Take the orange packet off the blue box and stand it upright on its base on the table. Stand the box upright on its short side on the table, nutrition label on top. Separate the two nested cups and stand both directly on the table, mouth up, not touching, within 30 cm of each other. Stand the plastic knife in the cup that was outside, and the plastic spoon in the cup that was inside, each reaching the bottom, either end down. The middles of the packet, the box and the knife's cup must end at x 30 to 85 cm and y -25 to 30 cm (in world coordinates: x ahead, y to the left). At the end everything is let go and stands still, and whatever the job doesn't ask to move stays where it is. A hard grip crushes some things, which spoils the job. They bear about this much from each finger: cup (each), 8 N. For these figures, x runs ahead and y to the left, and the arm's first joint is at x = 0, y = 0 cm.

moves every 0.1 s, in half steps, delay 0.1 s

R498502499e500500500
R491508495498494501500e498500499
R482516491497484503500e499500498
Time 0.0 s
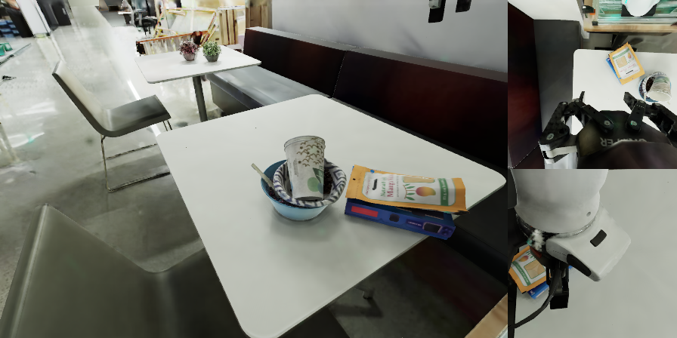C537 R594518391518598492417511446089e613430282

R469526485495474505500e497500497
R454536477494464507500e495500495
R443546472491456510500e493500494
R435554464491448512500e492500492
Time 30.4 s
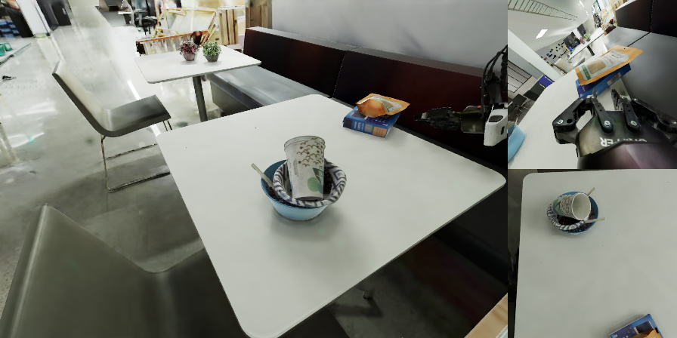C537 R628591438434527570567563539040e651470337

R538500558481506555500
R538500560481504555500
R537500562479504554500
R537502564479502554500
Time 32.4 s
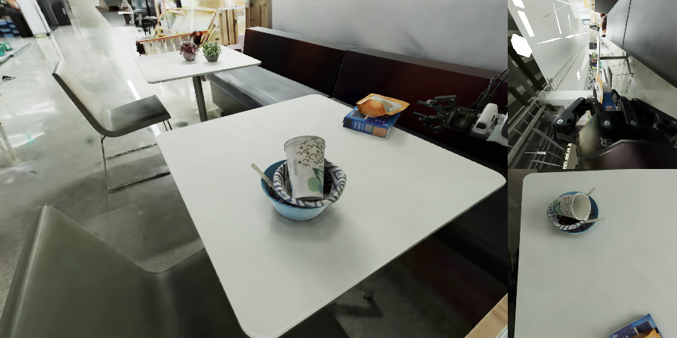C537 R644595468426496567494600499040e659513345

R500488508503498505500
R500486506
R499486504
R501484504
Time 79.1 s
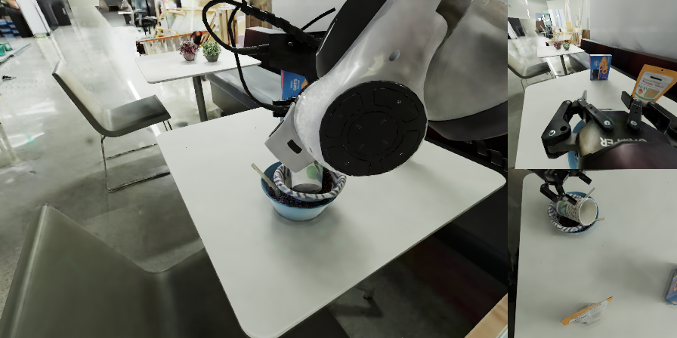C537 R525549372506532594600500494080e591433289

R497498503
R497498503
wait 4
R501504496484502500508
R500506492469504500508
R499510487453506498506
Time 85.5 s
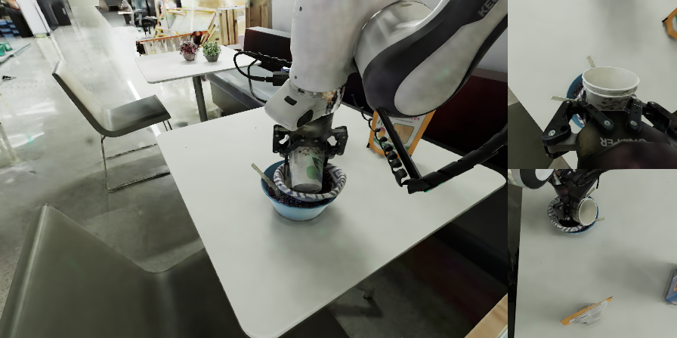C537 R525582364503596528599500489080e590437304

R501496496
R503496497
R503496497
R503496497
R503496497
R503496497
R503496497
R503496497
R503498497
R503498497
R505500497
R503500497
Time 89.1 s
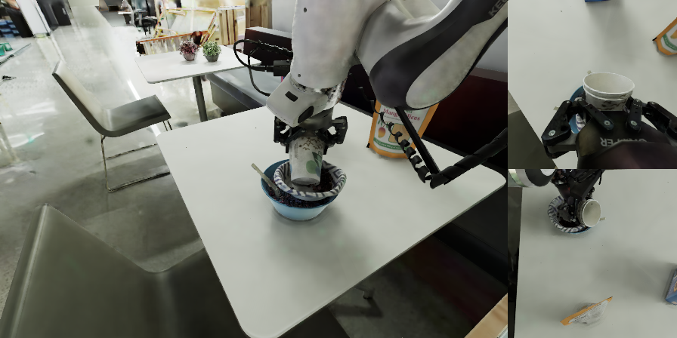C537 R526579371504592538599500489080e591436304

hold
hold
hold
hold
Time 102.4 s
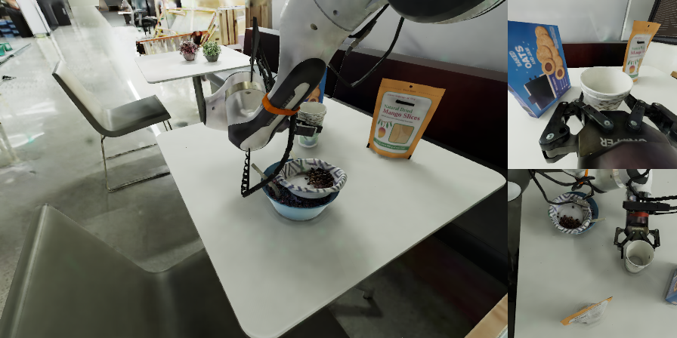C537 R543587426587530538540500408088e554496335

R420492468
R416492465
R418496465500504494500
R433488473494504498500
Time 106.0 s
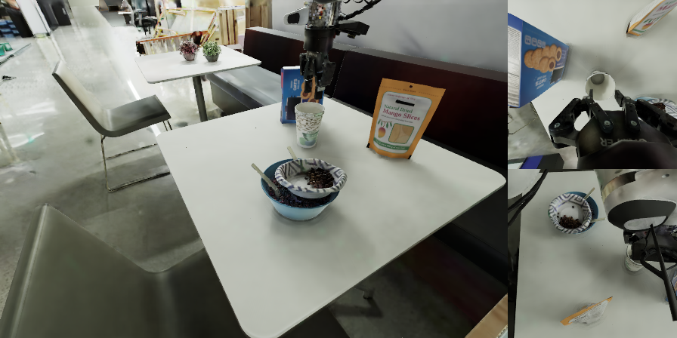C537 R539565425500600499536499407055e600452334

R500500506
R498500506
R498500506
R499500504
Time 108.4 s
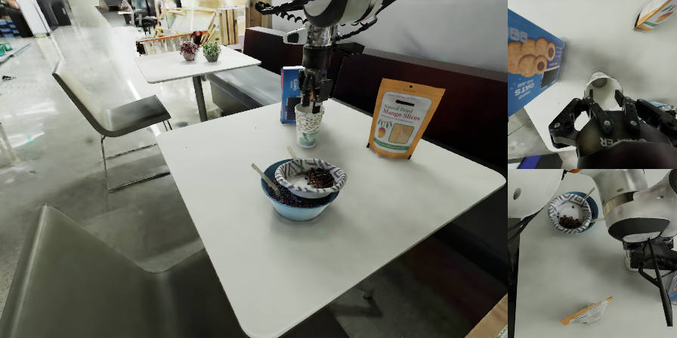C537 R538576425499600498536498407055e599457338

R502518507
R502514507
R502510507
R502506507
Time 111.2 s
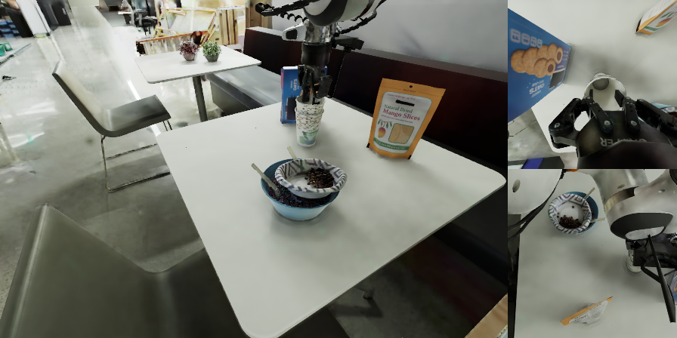C537 R538569429501600503534502406055e599455336

R502336478493498502500
R513368452493498502500
R524398428493500502500
R535438402491502502500
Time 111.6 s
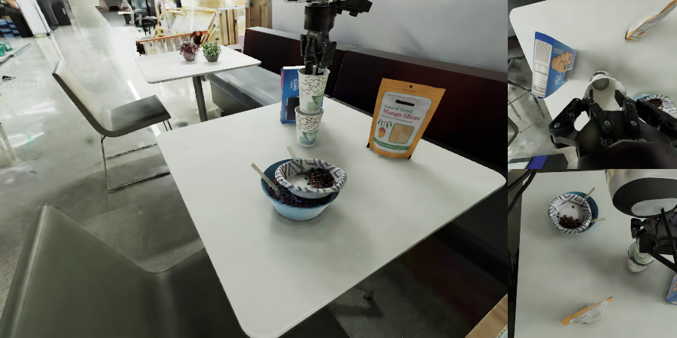C537 R539550428501600503532503405055e600448328

R544464383491504502500
R545476386493504502500
R545492388496504501500
R544506392499504502500
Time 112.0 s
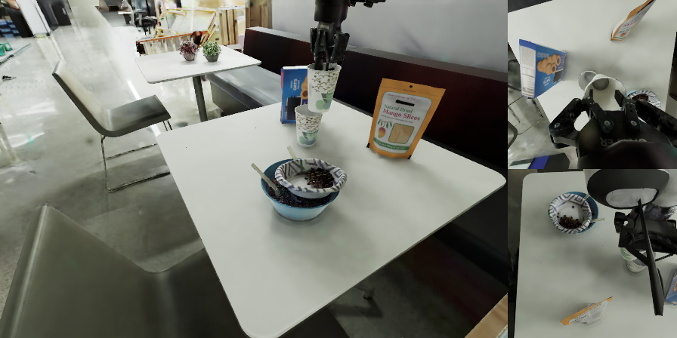C537 R544548417501600500528499404055e601442321

R532506411
R527526424
R524542434
R517544445
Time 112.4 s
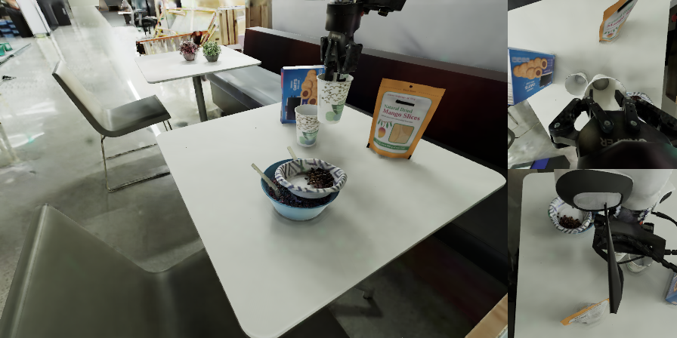C537 R548554406502600500527499404055e602438313

R515556452
R512562462
R510560470
R508562479
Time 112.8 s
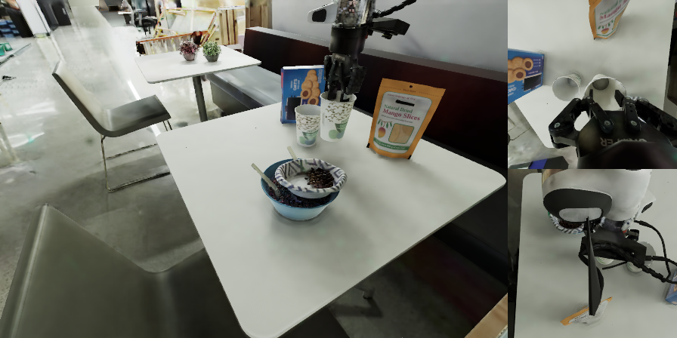C537 R550565401501600499527499404055e602438314

R506560487
R502554494
R499542496
R499532498
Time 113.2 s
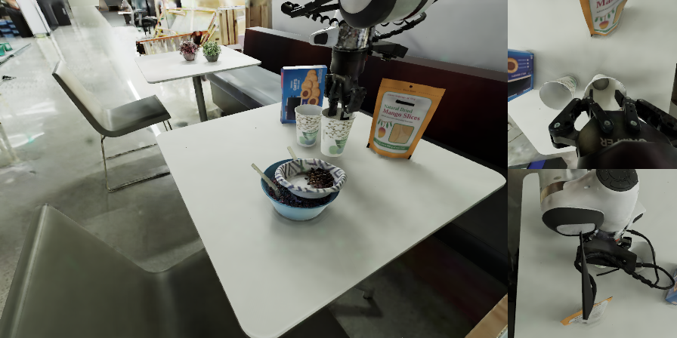C537 R551573399500600499527499404055e602440317

R497522497
R496516499
R496508499
R497506497
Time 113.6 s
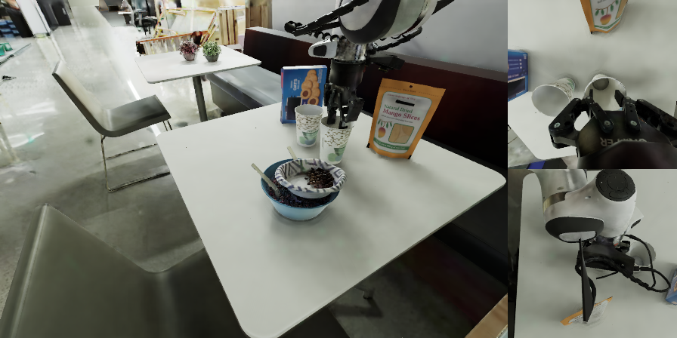C537 R551579399500600499527499404055e602442321

R499506498
R498508499
R499510498
R499504498
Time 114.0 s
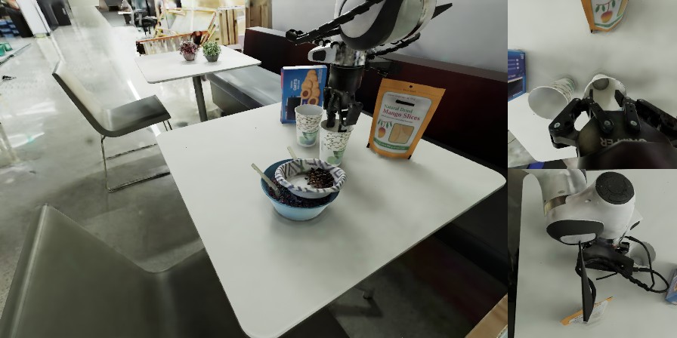C537 R551581399500600499527499404054e602443322

hold
hold
hold
hold
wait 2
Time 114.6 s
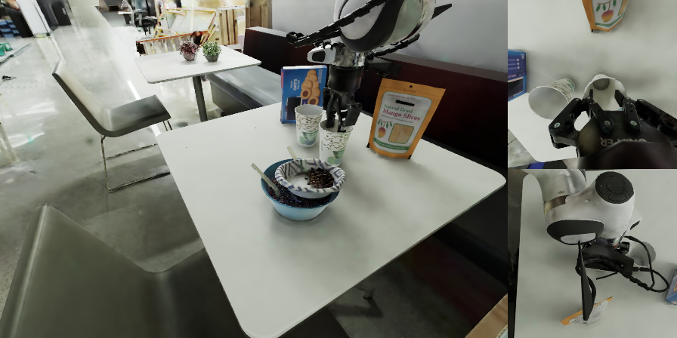C537 R551581399500600500527500404054e602443323

hold
hold
R501500496500502500489
R501500496500502500489
R501500496500500500491
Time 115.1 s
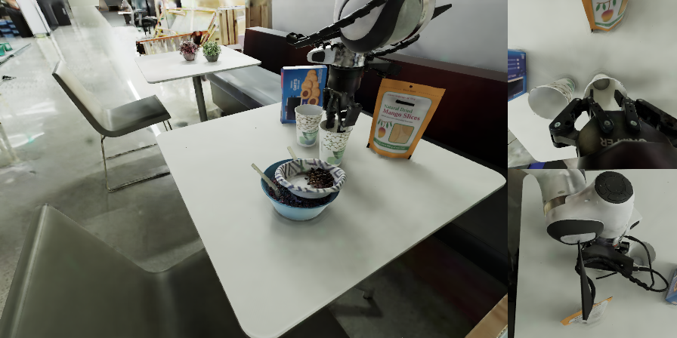C537 R551582399500600500527499404044e602443323

R499496502
R497492503
R497490503
R499490504
R499492504
R499492504
R499492502
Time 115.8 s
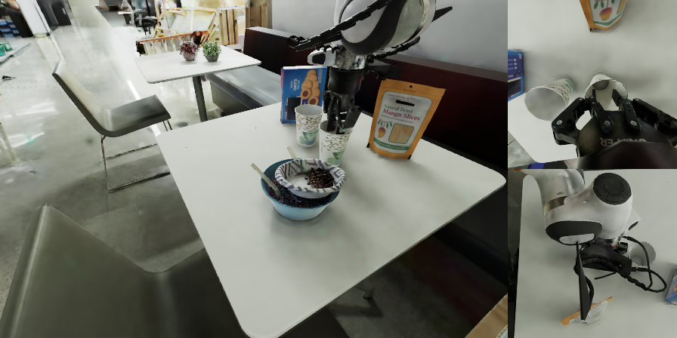C537 R551582399500600500527500404043e602443323

R499494502
hold
hold
hold
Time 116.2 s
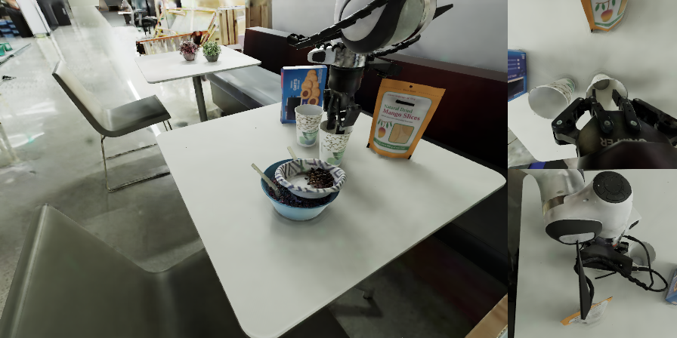C537 R551581399500600501527500404043e602442322

hold
R501474498
R501448498
R497426495498502499488
R494412490496502499488
R472424472494512498491
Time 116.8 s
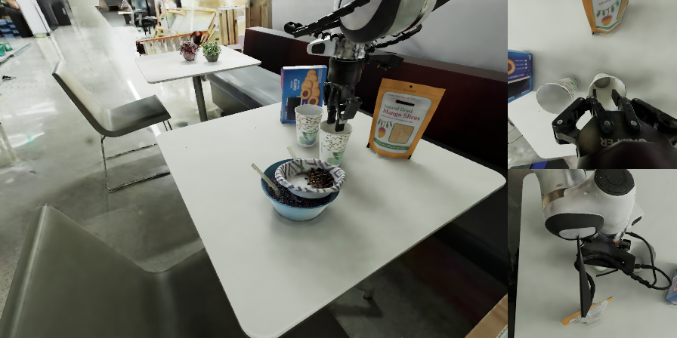C537 R550574400501600502526501403032e601440318

R451440458494520498500
R437460450495526497500
R424476442495532497500
R421484441493536496500
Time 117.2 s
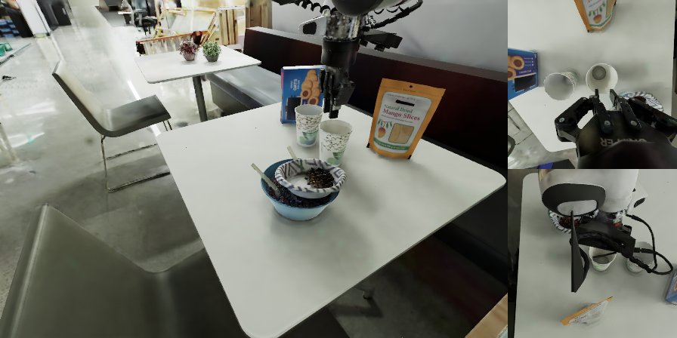C537 R544566396503600501518501402032e600438313

R421488441493538496500
R420494443493538494500
R420500445493538494500
R419506447496538493500
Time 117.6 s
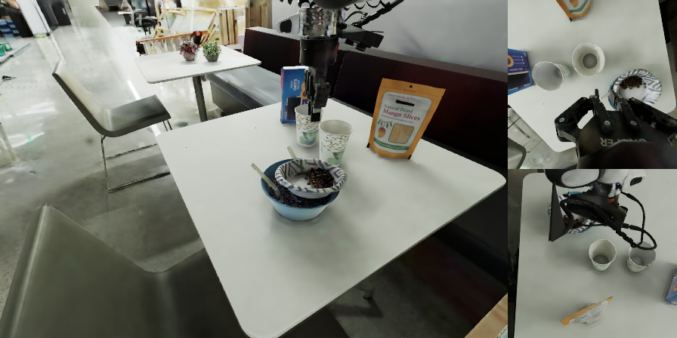C537 R530564386505600499499499400032e596438311

R419514449496538493500
R419522453494538492500
R419528453494536492500
R418534457494536490500
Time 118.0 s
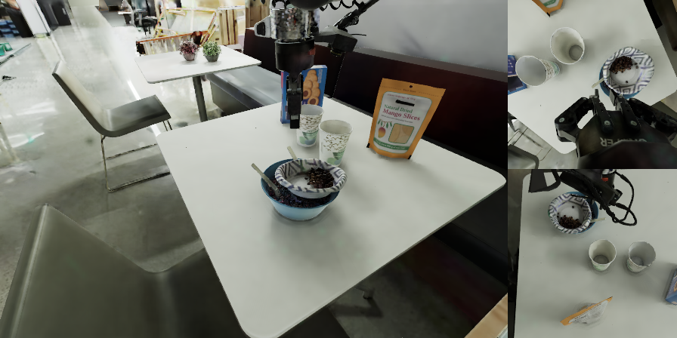C537 R517564377507600497481499402032e591439312

R418538457494536490500
R422540460494536490500
R443534474496528493500
R453532483496524493500
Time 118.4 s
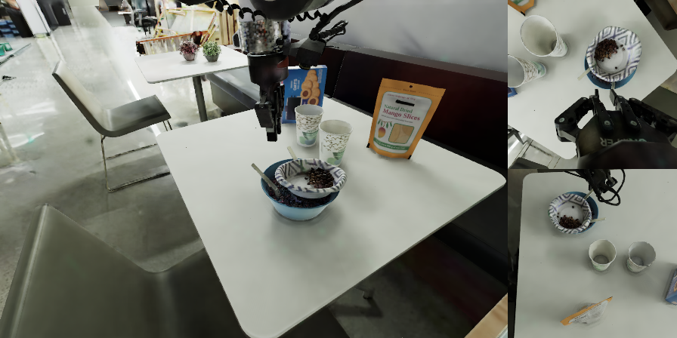C537 R506568370510599495466498406032e586442315

R463530490498522493500
R467530491498520493500
R470528490498516493500
R475526491498514493500
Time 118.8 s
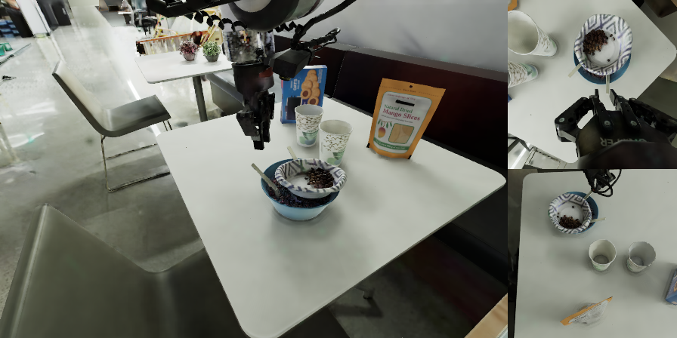C537 R500571367511599493458499409032e583445317

R479522494498512493500
R483520495498512493500
R484520498498510493500
R486520496498510493500
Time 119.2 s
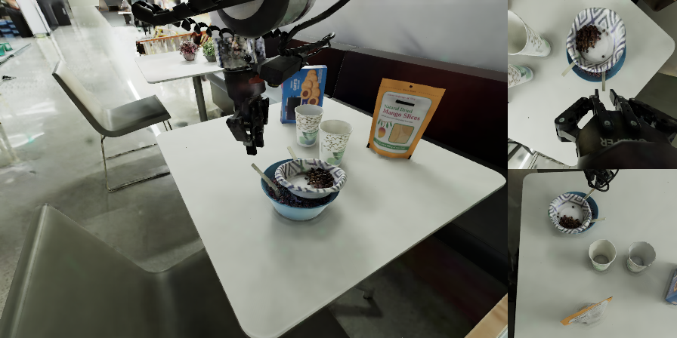C537 R497572365512599493454499411032e580447318

R486520496498510493500
R492518500497508495500
R495516503497506495500
R499514504
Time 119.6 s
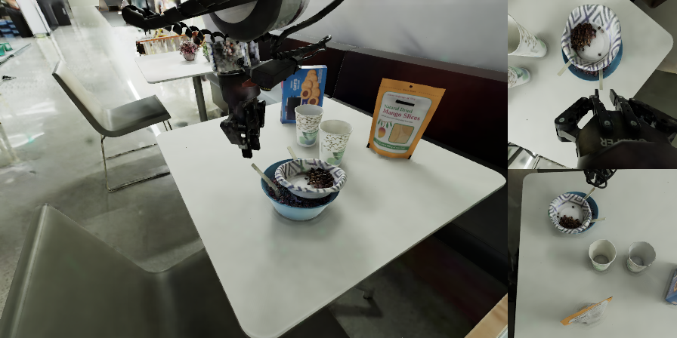C537 R495573364512599492451499413032e579448319

R501512504
R501512502
R501512502
R501510502
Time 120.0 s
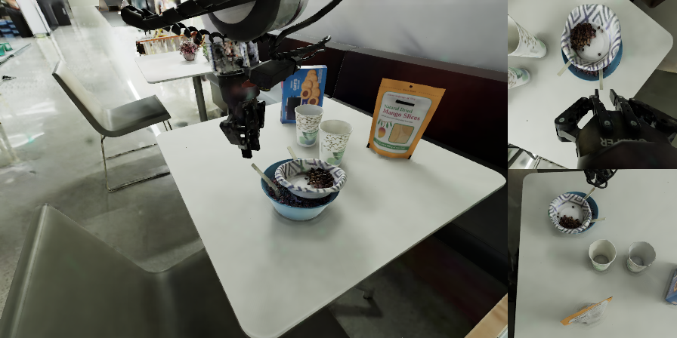C537 R496574364513599491450499413032e578449320

R499508502
R499504502
hold
hold
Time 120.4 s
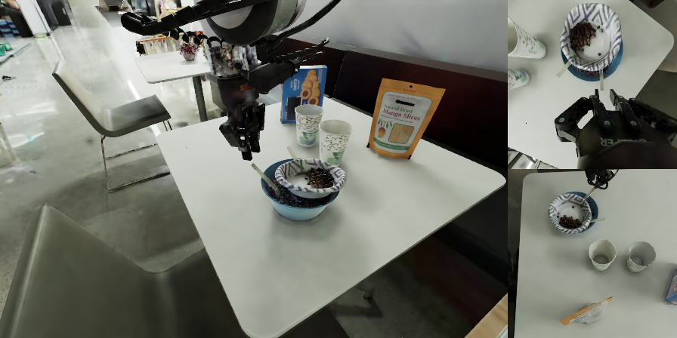C537 R495575365514599491450499414032e578450321

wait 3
R507514496502502501500
R512526493502506501500
R515536490502508501500
R513542489501506502500
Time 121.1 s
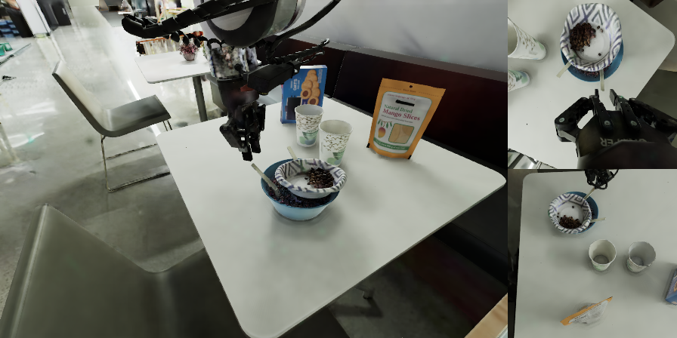C537 R497576364515598490448500415032e577450321

R508540492503504505500
R503536495503502505500
R503530497503500505500
R501528496503500505500
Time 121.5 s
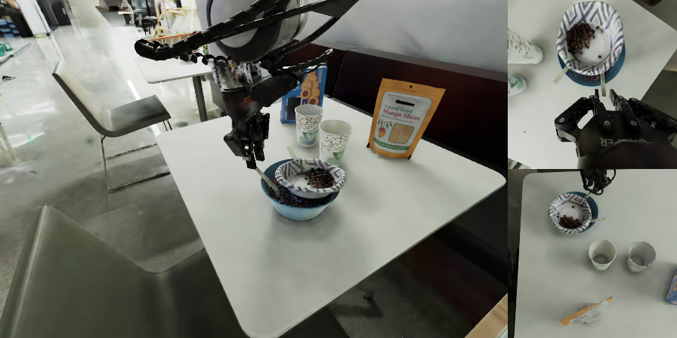C537 R498581364516598490447500415032e577451322

R501526496503500505500
R499526496502500507500
R499522496502500507500
R499516498502500507500
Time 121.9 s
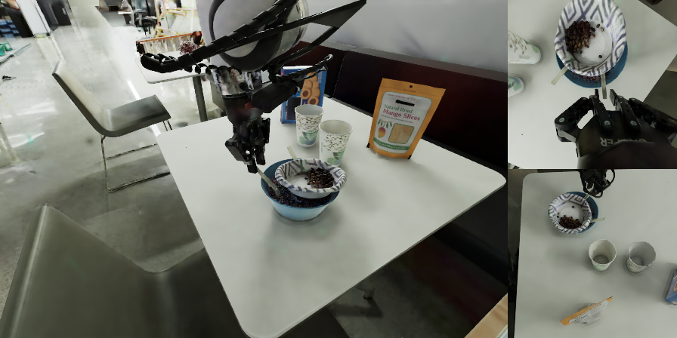C537 R498583364516598490447500415032e576452323

R499512498503500505500
R499508498503500505500
R499508498503500505500
R499508498503500505500
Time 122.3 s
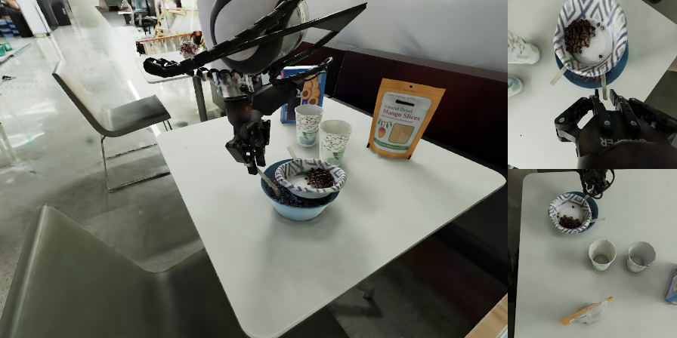C537 R498584364516598490447500415032e576452323

R501506498503500505468
R502504499503500503468
R502500499501500502471
R502496499502500501480
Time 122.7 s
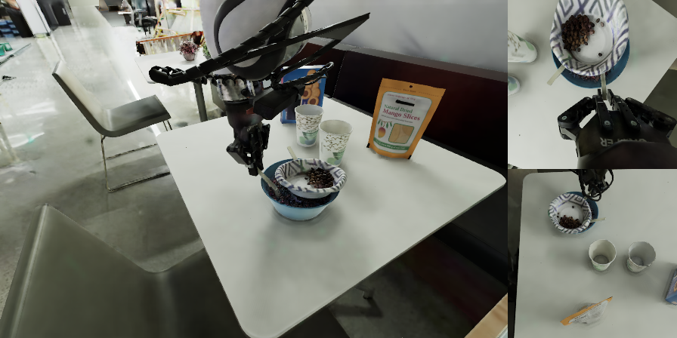C537 R498586363513599491447500415011e576452323

R502492499500500500489
R502492499500500500490
R502494499500500500490
R502496499
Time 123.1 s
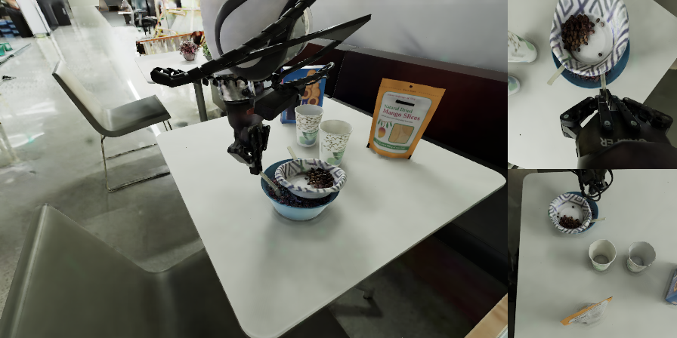C537 R498585363513599492447500415010e576452323

hold
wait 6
R488490507
R475478514
R462466525
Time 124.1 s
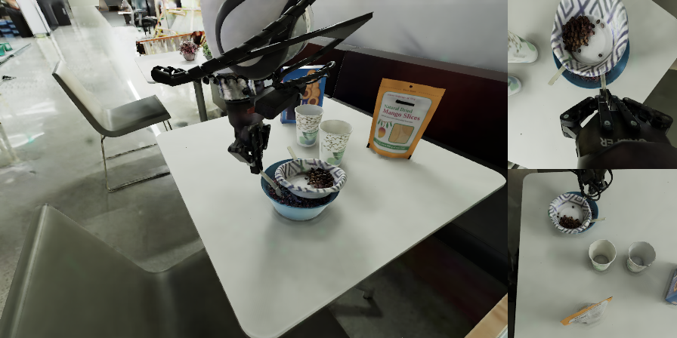C537 R498584364513599492447500415010e576452322

R450456530
R441450534
R431448533
R424450535494500498490
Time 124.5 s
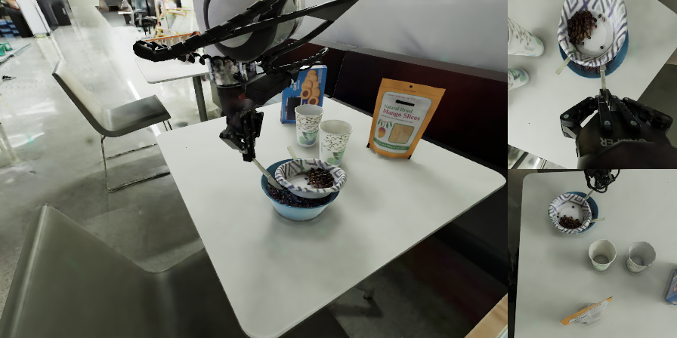C537 R492577369512599494447502416010e575452322

R422454537492500498490
R426452536492500498490
R433448534492500498490
R451434528492500498490
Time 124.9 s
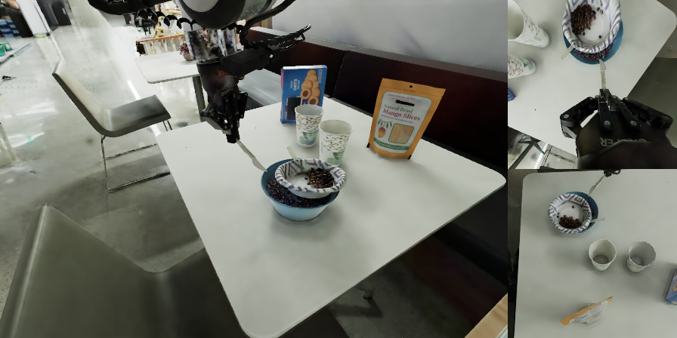C537 R484568373512599495446502416010e573454322

R467422522494500498490
R497432532499502504490
R525444546506506508490
R546456552509506511490
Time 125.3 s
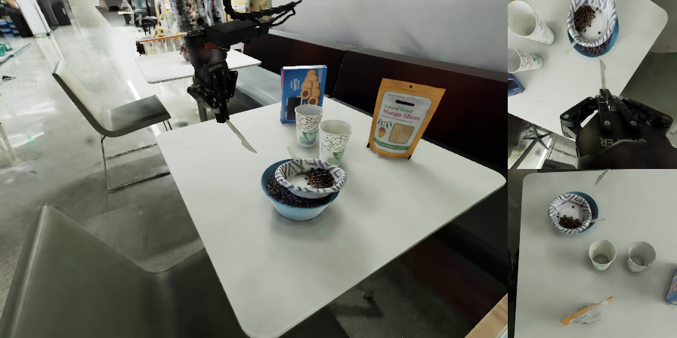C537 R480557378511599496444503417010e573454322

R563464558515508514490
R571470559516510517490
R576472556518510517490
R562480538513508514490
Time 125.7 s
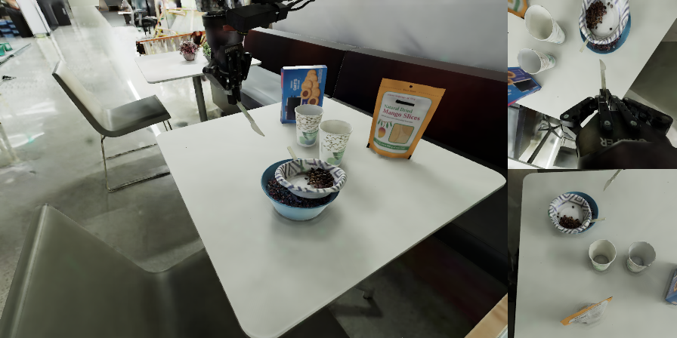C537 R489551389504600505438506422010e579448319

R561480535515508514490
R560478539516508517490
R566476547518510517490
R557482536513508514490
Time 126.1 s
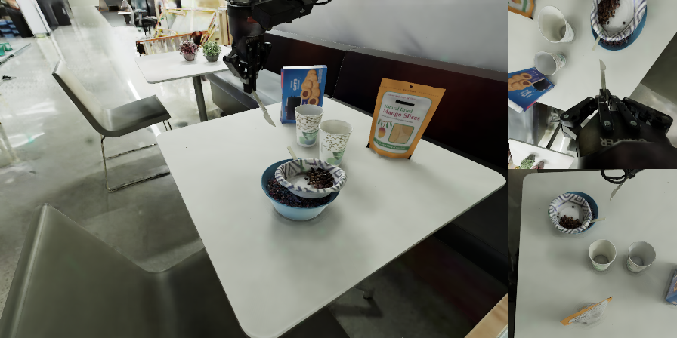C537 R497548397497599514433509426010e585443315

R560482537515510514490
R559482541516510517490
R566480549518512519490
R555484535512510516490
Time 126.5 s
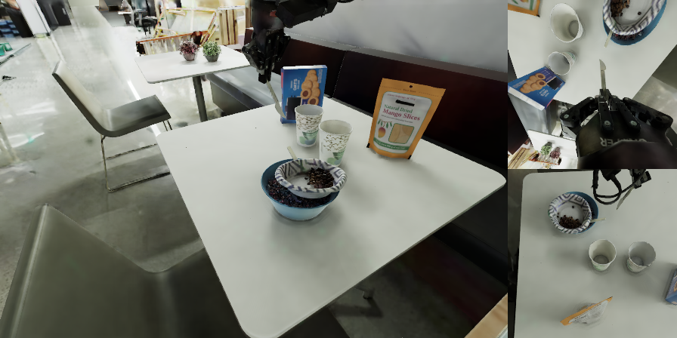C537 R506545405491597523428509432010e590439311

R558486538512512516490
R559486541516512519490
R566486549518514519490
R554492537514510516490
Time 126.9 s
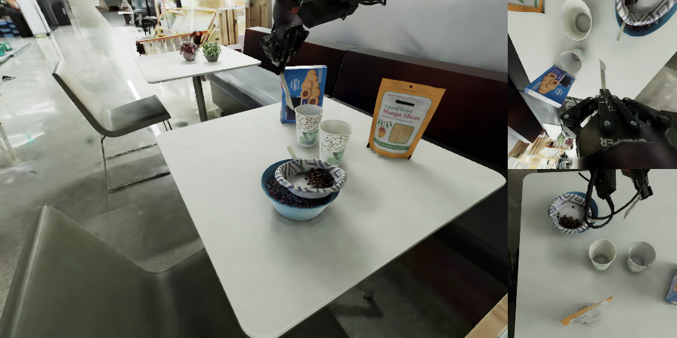C537 R515542413484593532422508438010e594437308

R556496538514510516490
R557498540516512519490
R562500546516512519490
R554502539513510514490
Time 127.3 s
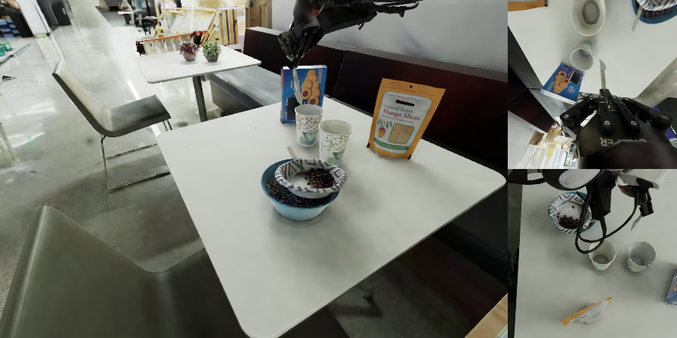C537 R524542420479589541417505445010e597436307

R547504533511508511490
R538504529511506511490
R533506525509506511490
R529508524508504510490
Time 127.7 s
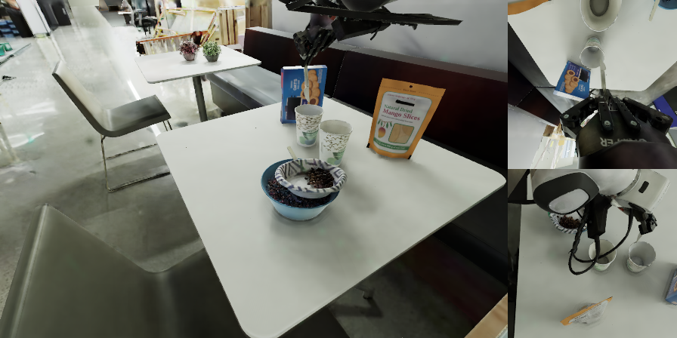C537 R531542424476585547414504450010e599436308

R523508521506502508490
R518508519507500506490
R512508518505498503490
R508510517505498503490
